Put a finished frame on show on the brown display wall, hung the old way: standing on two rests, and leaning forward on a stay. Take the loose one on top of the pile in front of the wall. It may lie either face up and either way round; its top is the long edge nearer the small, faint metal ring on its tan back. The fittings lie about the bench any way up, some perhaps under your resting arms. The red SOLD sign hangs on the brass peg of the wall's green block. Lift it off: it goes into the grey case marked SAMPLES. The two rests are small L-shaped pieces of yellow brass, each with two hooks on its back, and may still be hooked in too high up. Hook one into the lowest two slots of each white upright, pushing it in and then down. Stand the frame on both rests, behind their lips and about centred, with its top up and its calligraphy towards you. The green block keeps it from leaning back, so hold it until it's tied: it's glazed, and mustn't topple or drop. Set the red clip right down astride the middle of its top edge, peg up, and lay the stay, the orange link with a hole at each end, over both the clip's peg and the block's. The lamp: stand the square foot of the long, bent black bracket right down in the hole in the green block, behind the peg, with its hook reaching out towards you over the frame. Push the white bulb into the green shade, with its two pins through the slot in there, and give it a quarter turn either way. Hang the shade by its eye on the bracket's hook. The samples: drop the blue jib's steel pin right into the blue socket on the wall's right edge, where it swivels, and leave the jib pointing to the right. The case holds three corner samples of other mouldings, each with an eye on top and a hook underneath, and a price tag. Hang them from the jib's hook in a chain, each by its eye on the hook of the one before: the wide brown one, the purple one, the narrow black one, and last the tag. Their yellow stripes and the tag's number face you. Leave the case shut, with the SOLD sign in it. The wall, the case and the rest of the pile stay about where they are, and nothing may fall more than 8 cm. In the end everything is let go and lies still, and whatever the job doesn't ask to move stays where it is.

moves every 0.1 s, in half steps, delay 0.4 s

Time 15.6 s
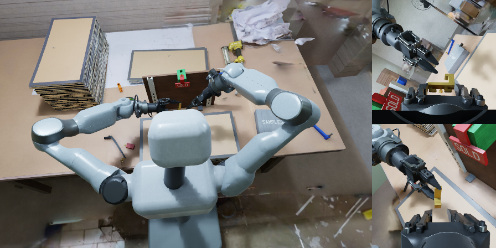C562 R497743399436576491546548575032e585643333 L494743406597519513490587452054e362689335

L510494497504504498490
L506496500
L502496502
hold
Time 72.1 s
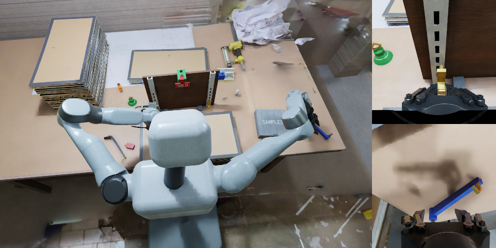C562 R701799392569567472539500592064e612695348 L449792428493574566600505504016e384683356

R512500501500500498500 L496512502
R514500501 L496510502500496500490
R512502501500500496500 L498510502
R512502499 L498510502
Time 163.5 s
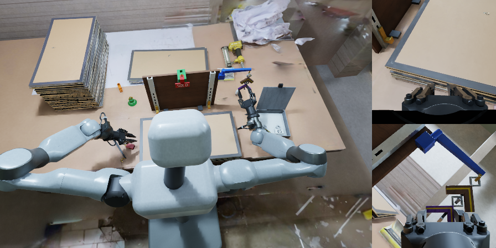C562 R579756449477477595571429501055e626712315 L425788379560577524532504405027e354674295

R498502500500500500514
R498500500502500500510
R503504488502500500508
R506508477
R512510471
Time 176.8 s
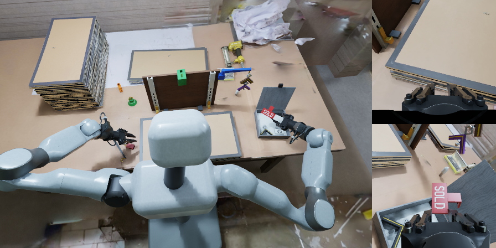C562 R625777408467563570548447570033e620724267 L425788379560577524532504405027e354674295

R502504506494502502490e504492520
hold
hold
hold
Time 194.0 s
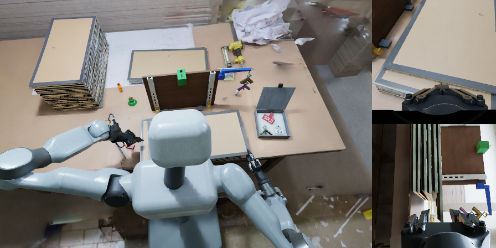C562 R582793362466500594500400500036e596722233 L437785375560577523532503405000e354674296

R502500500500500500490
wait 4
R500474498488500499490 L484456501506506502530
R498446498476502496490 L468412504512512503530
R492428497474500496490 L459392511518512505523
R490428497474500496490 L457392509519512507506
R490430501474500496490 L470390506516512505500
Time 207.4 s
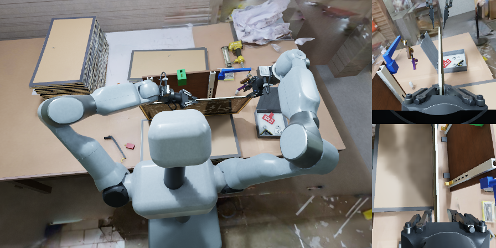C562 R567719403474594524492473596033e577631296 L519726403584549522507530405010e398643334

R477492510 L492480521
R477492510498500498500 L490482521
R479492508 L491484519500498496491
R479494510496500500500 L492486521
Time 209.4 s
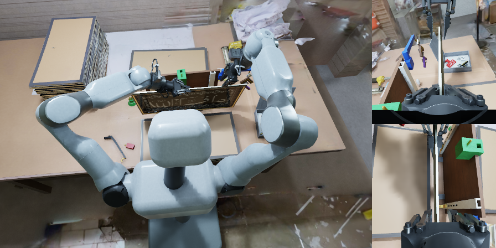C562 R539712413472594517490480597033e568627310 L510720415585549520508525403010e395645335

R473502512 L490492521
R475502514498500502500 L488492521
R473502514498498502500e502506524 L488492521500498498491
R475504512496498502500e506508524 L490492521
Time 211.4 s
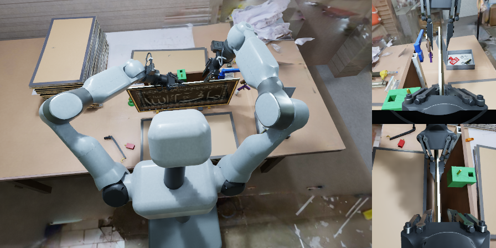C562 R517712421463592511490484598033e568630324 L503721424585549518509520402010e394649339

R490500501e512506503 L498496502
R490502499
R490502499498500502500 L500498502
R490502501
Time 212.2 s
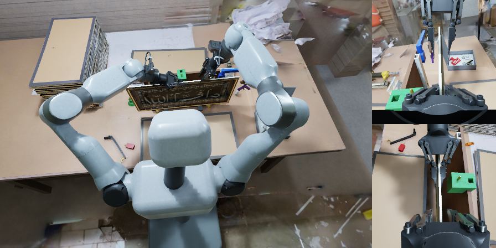C562 R513712421461591510489485598033e569631326 L502720425585548519510521403010e394649339

hold
L500504502
L500508504500498502491
L500510506
L500508504
L498508504
L498510506500498502491
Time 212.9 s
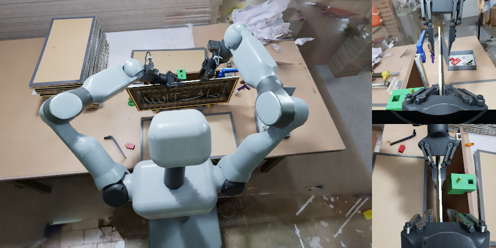C562 R512712421460591510489485598033e569631326 L503720425585548519510521403010e394649340

L499512508
L498510506
L496510506
L496510504502500502491
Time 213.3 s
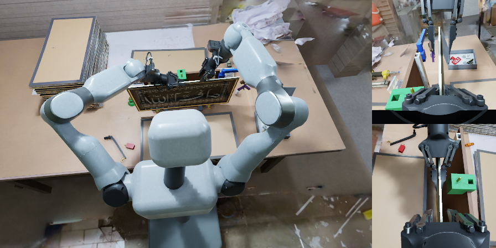C562 R512712421460591510489485598033e568631326 L503721426585549519510521403010e394649340

L496512502
L498512502
L498514500
L498514500
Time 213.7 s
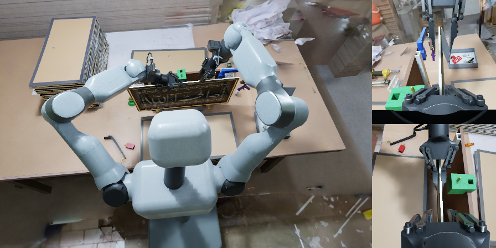C562 R512712421460591510489485598033e568631326 L503723426585550519510521403010e395650341

L498514498
L498516498
L498516500
L498514500
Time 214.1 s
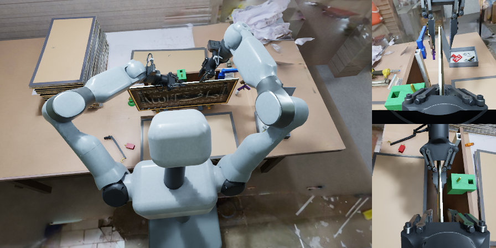C562 R512712421460591510489485598033e568631326 L503724427585550520510522403010e395650341

L498514500
L498512500
L498514500
L498514500
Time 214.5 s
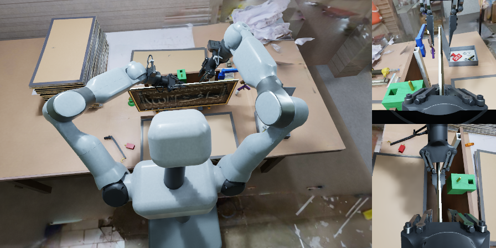C562 R512712421460591510489485598033e568631326 L503726426585550520510522403010e395651342

L498514500
L498512500
L498514500
L498514500
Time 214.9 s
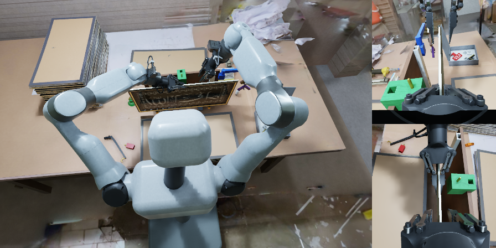C562 R512712421460591510489485598033e568631326 L503728427585550520510522403010e395651343

L498514498
L498516498
L496516498
L496516498
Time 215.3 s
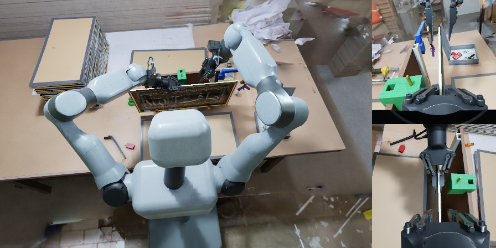C562 R512712421460591510489485598033e568631326 L503729427585549520510522403010e395652343

L496516498
L496514498
L496514498
L496516498
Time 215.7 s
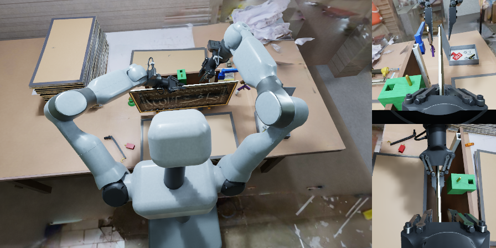C562 R512712421460591510489485598033e569631327 L503730427585549520510523403010e395652343

L500500500500500500491
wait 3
R500512502502500502500
R502524504
R504532502
R506532504
R506526502
R506524504502502500500
R504524504
R506524502
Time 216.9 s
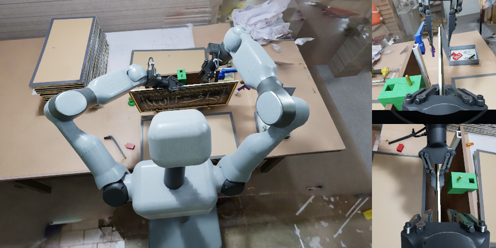C562 R512716421460591511489484598033e569632327 L503730427585549520510523403010e395652343

R506522504
R506522504
R504520502
R504516502
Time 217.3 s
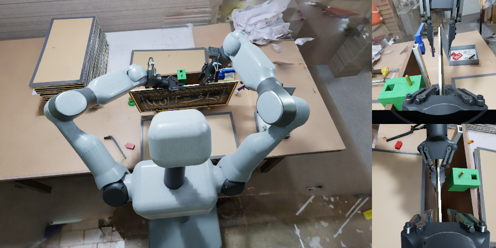C562 R512721422460591512490483598033e570632328 L503730427585549520510523403010e395652343

R504516502
R504516502
R504516502
R504514502
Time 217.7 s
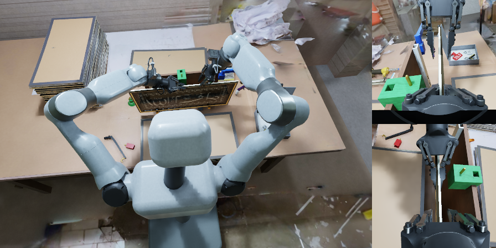C562 R513724423460591512490483598033e570633329 L503730427585549520510523403010e395652343

R504512502
R504512502
R504512502
R504514502
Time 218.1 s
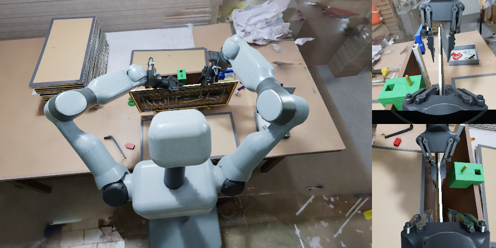C562 R513727423460591512490483598033e571633330 L503730427585549520510523403010e395652343

R504514502
R504514502
R502512502502500502500
R502512502
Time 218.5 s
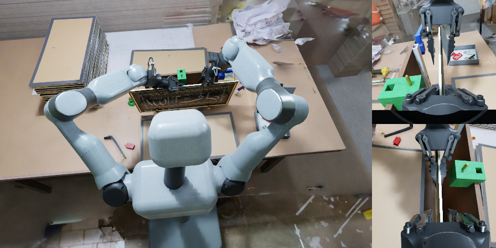C562 R513729423460591512490483598033e571634330 L503730427585549520510523403010e395652343

R504512502
R504508502
R504506500
R504502500
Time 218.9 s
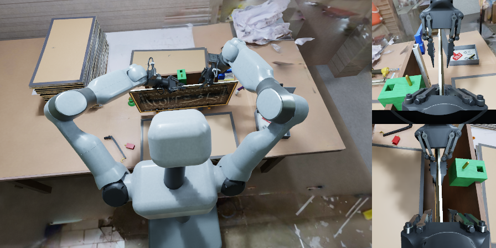C562 R512731424459590512490482598033e571634331 L503730427585549520510523403010e395652343

R504502502
R504502502
hold
hold
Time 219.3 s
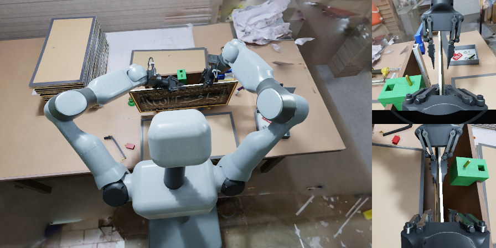C562 R513732424459590512490482598033e571634331 L503730427585549520510523403010e395652343

R502500500500500500466
R500500500500500500466
R500500500500500500479
R500500500500500500490
R500500500500500500490
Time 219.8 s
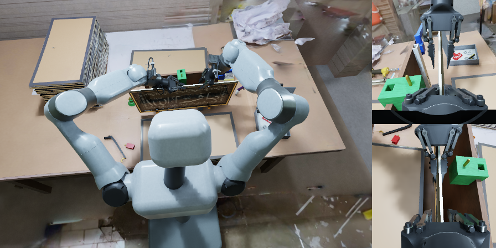C562 R513732424459590513490482598027e572634331 L503730427585549520510523403010e395652343

R500500500500500500490
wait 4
L500500500500500500514
L500500500500500500508
L490472495500500500506
L477446488
L462440477
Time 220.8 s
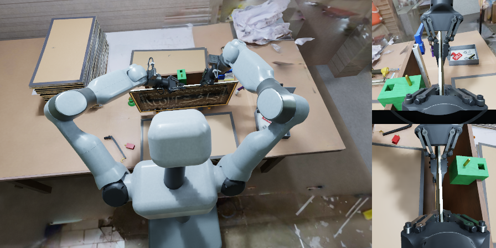C562 R513732424459590512490482598010e572634331 L503730427585549520510523403011e395652343

L455456465502504500500
L468478472
L466500471502504502500
L454516455502506502500
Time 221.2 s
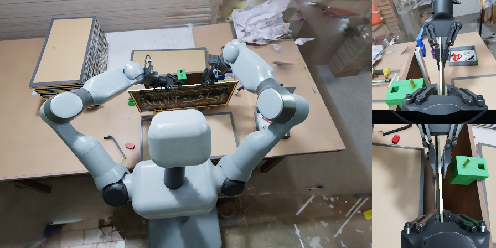C562 R513732424459590512490482598010e572634331 L500723425585549520510523403018e393650339

L444518452502506502500
L467514464
L468516468500504502500
L455522459500506502500
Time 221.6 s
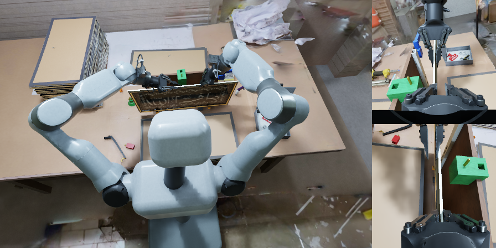C562 R513732424459590512490482598010e572634331 L492720419585549519507524403018e387649332

L445526456500506502500
L468516470
L468518472500506502500
L455528463500508502500
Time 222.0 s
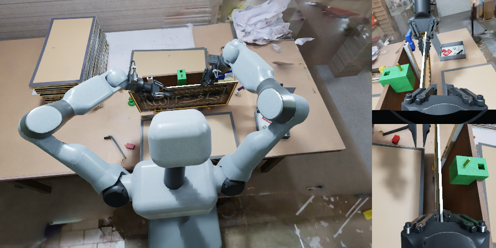C562 R513732424459590512490482598010e572634331 L483724412585550517504525403018e380650325

L447534462498506502500
L468522472
L468522476498504500500
L456532469498506502500
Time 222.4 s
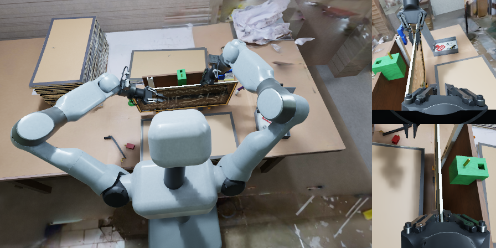C562 R513732424459590512490482598010e572634331 L474728406584552514500526403018e374653320

L447540468498506502500
L468524476
L468528478498504502500
L460536473496508502500
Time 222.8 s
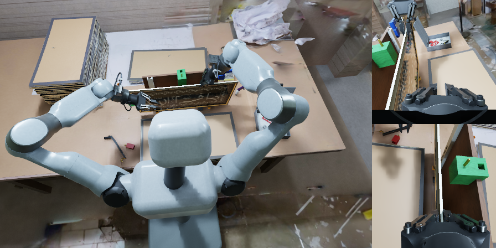C562 R513732424459590512490482598010e572634331 L465734400584553510496525403018e369656316

L450544472494506502500
L465530485
L469530484498504502500e483522493
L458540481498508502500
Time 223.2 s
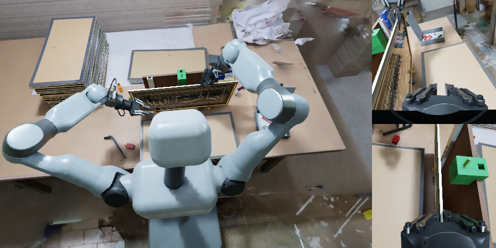C562 R513732424459590512490482598010e572634331 L457741395584554507492524403018e365660313

L452548480496506502500
L467532486
L469532486496502502500
L461544483494506502500
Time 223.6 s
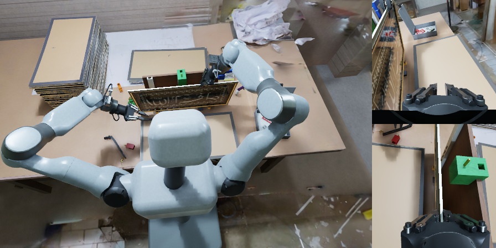C562 R513732424459590512490482598010e572634331 L449749391583556502488521403018e362664311

L450554482494506502500
L467536490
L469536490496502502500
L461546487496504504500
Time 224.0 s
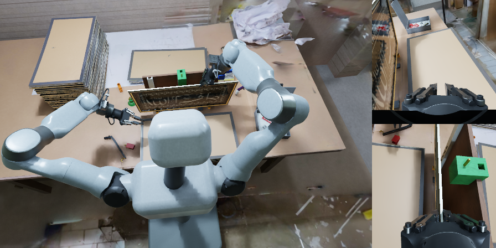C562 R513732424459590512490482598010e572634331 L441757388582558498485519403018e360668311

L451556484494504504500
L469534488e486530501
L467536490496502502500e486532497
L463544491496504504500
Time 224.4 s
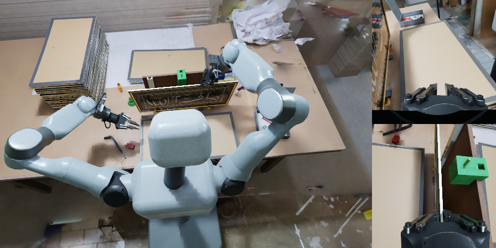C562 R513732424459590512490482598010e572634331 L434766385580559495482516403018e358672312

L453554488494504504500
L469534490e488528499
L467536490498502504500e485532493
L463542491498504504500
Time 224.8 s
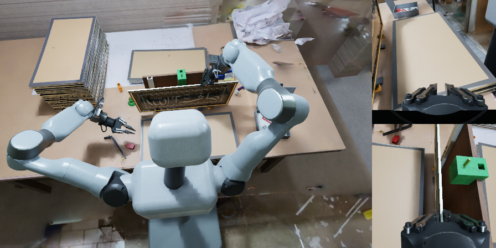C562 R513732424459590512490482598010e572634331 L426775382579561491480512403018e356677313

L457548487496502504500
L467534490e492526497
L473528492498502504500e489528493
L477526494
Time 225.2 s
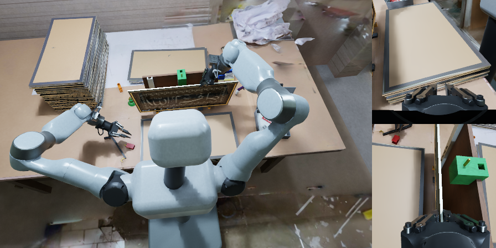C562 R513732424459590512490482598010e572634331 L418784380577563488477509403018e355682314

L480524496500500504500
L479520494
L484516495498500502500
L488514495
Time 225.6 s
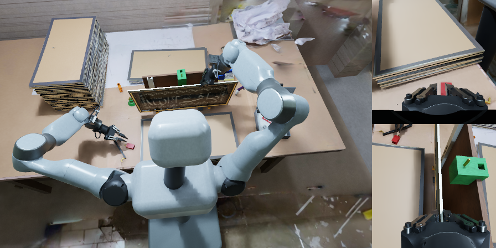C562 R513732424459590512490482598010e572634331 L412792378575565486476507403018e353687315

L490510497e491522491
L492508497e491524487
L494506498
L494504498500502502500
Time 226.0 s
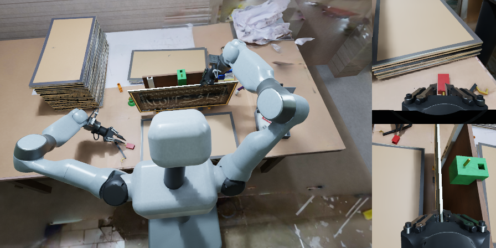C562 R513732424459590512490482598010e572634331 L408796377574566486476506403018e353689315

L494506498
L494506498
L496504498e496512494
Le495512492
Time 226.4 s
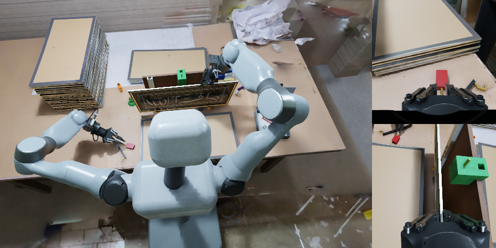C562 R513732424459590512490482598010e572634331 L407798377573566485476505403018e352691313

hold
hold
hold
hold
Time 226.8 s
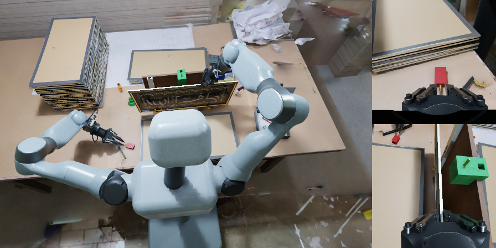C562 R513732424459590512490482598010e572634331 L406799376573567485476505403018e352692313

L500498500500502500526
R500500498 L500498500500500500526
L504504500500500500518
R500500496 L510510499500500500505
L512514497
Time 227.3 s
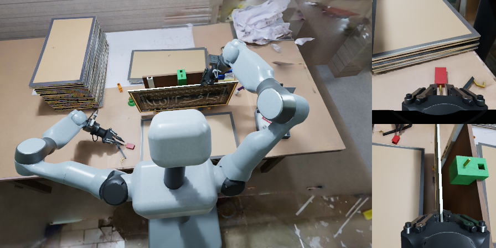C562 R513732424459590512490482598010e572634331 L406799376573567485475505403022e351693313

L510512497e498514498
L510510497e496516496
L510508497
R500500496502500500490 L508506497
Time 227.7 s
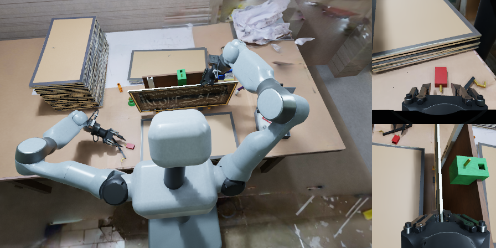C562 R513732424459590513490482598010e572634331 L406800376573567485476505403044e351693313

L506506498
L508506499
L510508499
L510508497
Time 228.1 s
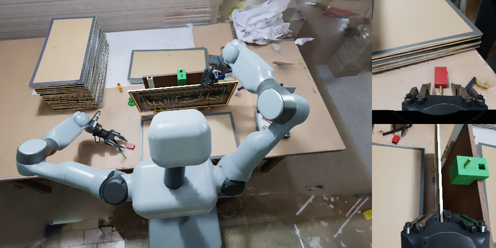C562 R513732423459590513490482598010e572634331 L408802376573567485475505403044e351695313

L508506497e496514494
R500500500 L508506497e496516494
R500500498 L510506497
L510506497
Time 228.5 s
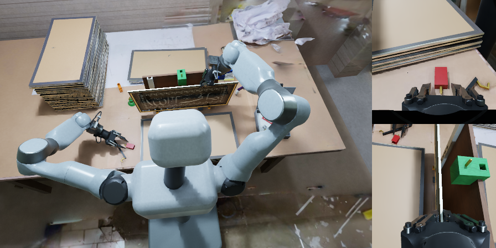C562 R513732423459590513490481598010e572634330 L409804375573567485475505403044e351696314

L508506499
L508506499
L504502500
hold
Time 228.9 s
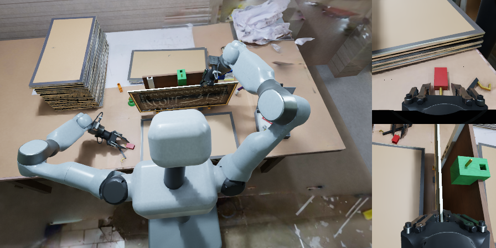C562 R513732423459590513490481598010e572634330 L410805375573567485475505403044e351697313

hold
hold
L502500500500502500460
L502500500500502500460
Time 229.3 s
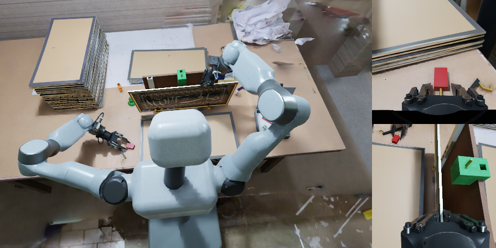C562 R513732423459590513490481598010e572634330 L411806375573567485475505403044e351698314

L500500500500500500469
L500500500500500500474
L500500500500500500474
L500500500500500500474
hold
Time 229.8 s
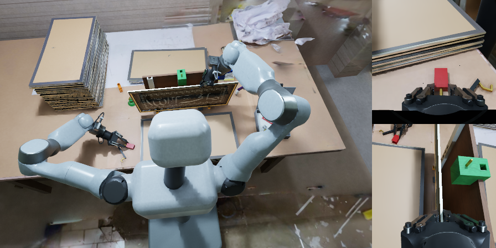C562 R513732423459590513490481598010e572634330 L411806375573567484475505403028e351697314

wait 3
L504454502504504502490
L508408503506508504490
L521408514518518505490
L531432518527524506490
L535444513527528508490
L535444515527528508490
L538440519527528506490
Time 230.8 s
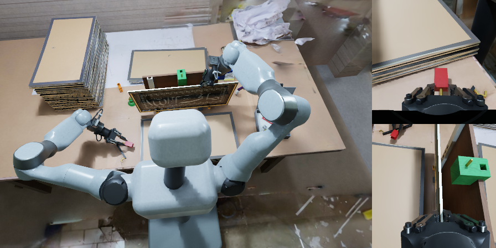C562 R513732423459590513490481598010e572634330 L412795375570569484470508405028e350695309

L540440519527528506490
L542438521527528508490
L544436521527528508490
L544436523527530508490
